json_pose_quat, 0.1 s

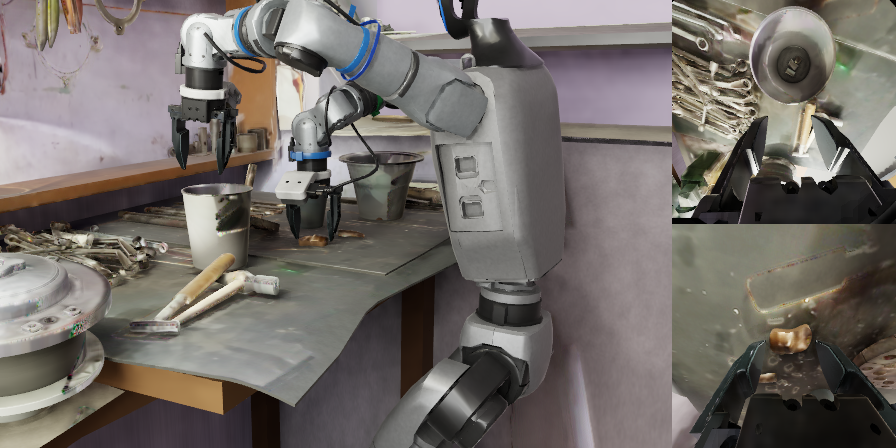R 280 20 19, -1 -1 -100, 98 21 -1, 56. L 305 247 156, 15 -6 -99, -93 -35 -12, 49. Camera -367 951 272, 53 -82 -21, -84 -54 -1
{"right": {"position": [0.280, 0.020, 0.019], "rotation": [0.002, -0.630, -0.777, 0.006], "gripper": 0.056}, "left": {"position": [0.305, 0.247, 0.156], "rotation": [0.019, -0.816, 0.572, -0.077], "gripper": 0.049}}

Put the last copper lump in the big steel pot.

{"right": {"position": [0.280, 0.022, 0.011], "rotation": [0.000, -0.629, -0.777, 0.005], "gripper": 0.057}, "left": {"rotation": [0.019, -0.817, 0.572, -0.076], "gripper": 0.050}}
